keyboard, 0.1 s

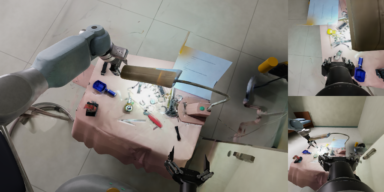R 150 715 14, 19 55 81, 97 2 -24, 104. L -95 922 390, 23 97 5, -33 13 -93, 55. Camera 949, 0 96 27, 100 0 0

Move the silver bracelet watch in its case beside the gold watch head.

L> d1 f3 x2
